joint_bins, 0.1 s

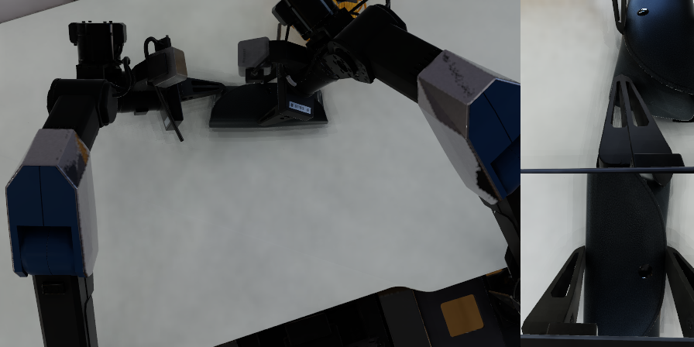R joints 28 137 -107 39 33 -39, 390 -27 34, 2 61 -79, 95 -25 -16, 63. L joints -17 147 -107 24 -66 61, 432 35 22, -10 -92 -37, -99 10 2, 0. Camera 150 49 857, 16 -5 -99, -29 -96 0

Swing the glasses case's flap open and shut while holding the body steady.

128 128 128 127 126 128 138 128 128 129 127 128 128 0
